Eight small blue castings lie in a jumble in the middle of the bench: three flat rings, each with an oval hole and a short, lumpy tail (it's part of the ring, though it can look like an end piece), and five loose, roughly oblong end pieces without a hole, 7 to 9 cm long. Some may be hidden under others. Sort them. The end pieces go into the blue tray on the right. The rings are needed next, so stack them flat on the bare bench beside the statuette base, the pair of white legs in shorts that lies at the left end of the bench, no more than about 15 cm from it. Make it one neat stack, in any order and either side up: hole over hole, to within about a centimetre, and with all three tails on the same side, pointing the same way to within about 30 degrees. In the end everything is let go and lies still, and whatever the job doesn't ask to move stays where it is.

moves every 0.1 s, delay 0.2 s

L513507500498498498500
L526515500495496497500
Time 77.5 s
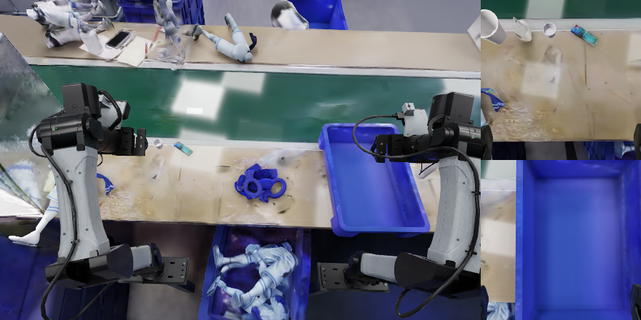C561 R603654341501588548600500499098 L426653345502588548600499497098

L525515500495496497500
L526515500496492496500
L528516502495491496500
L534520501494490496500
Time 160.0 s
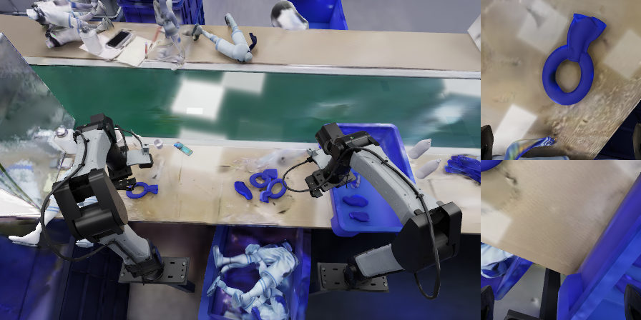C561 R565698333501600499589500546090 L408706347499600500537500407097

R468496514502490500495
R464496515503488500495
R456498516503485500500
R467497512502489500500
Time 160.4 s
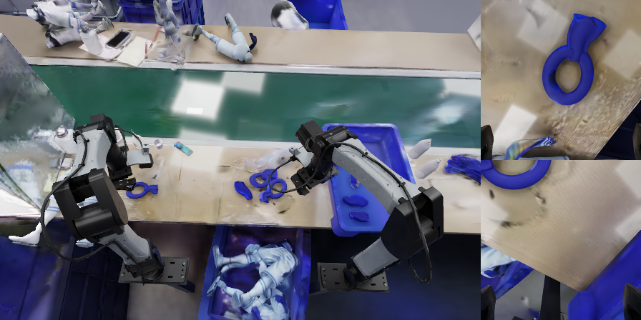C561 R555699336501600499583500556086 L408706347499600500537500407097

R467498514502489500500
R463499515503487501500
R456501515502484500500
R467500510502487500500
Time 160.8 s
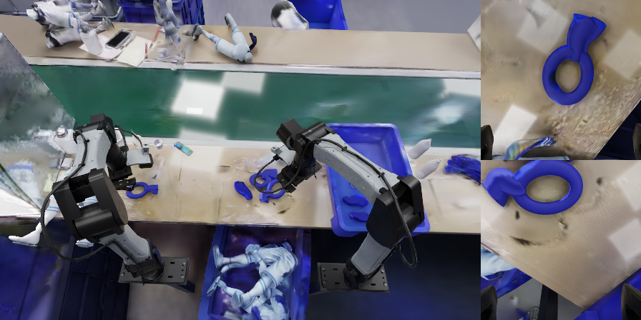C561 R544700340501600499575500566086 L408706347499600500537500407097

R466500511502487500500
R463501512502486501500
R455503514502484501500
R467503509501487500500
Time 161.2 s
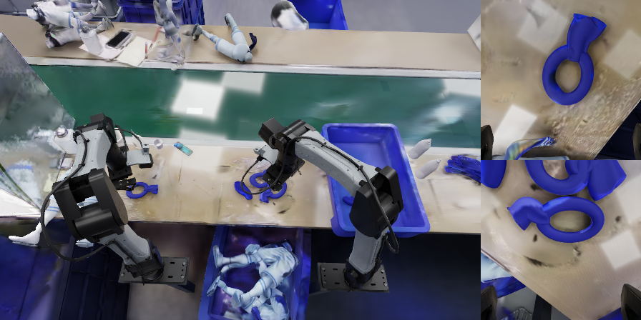C561 R532703343501600499566500575086 L408706347499600500537500407097

R467503509501487500500
R463502510501486501500
R457504512501484501500
R465505507501486501500
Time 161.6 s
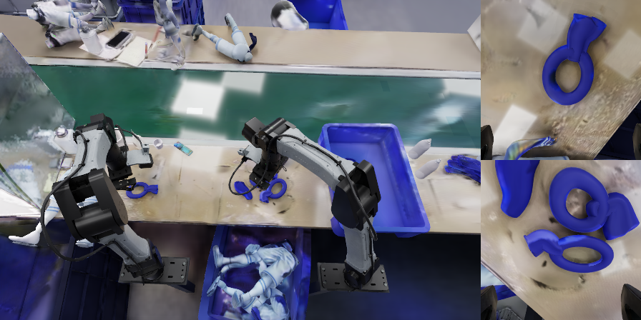C561 R522705347501600499555500583086 L408706347499600500537500407097

R471506505501488501500
R475504505501490501500
R475504505501490502500
R478505503500491501500
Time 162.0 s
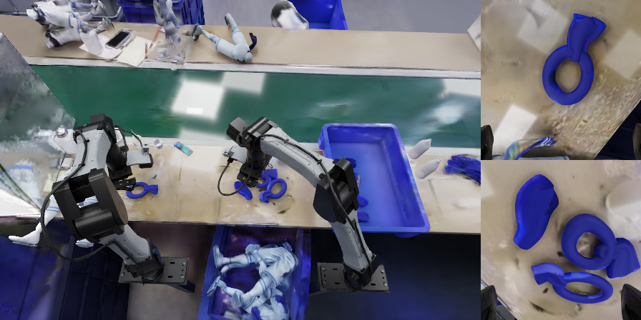C561 R513708350501600499545500589086 L408706347499600500537500407097

R481503501500492501500
R482502500500493501500
R484501499500494501500
R484501499500494501500
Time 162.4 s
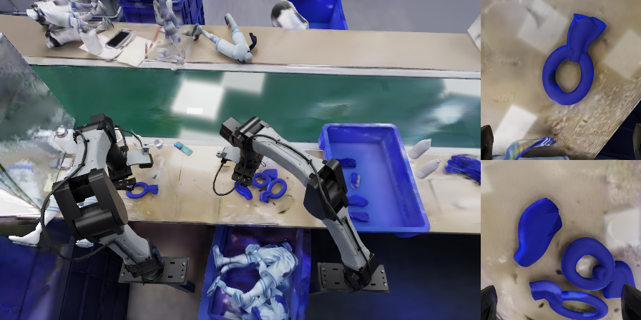C561 R508711351501600499539500592086 L408706347499600500537500407097

R484502499500495501500
R484502499500495502500
R487501498500496501500
R490499497500497501500
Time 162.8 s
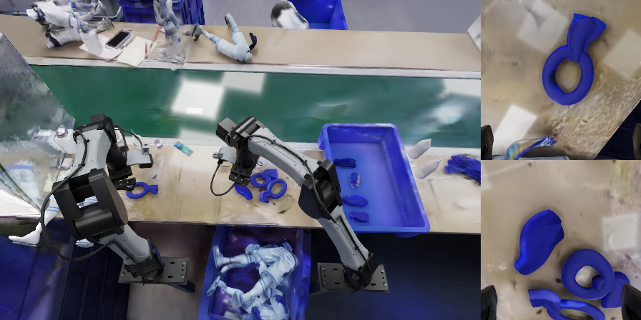C561 R506712352501600499535500594086 L408706347499600500537500407097

R491498497
R492498497
R492497497
R492498497
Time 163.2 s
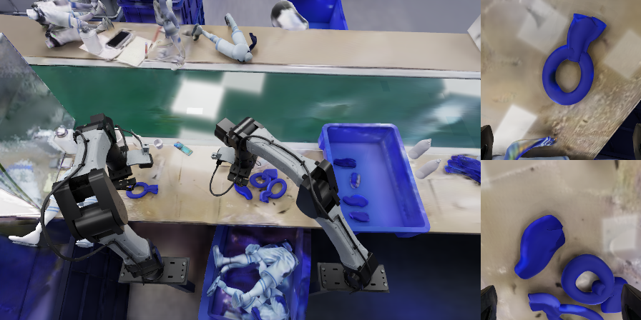C561 R505713352501600499534501594086 L408706347499600500537500407097

R493498497
R496500498
hold
hold
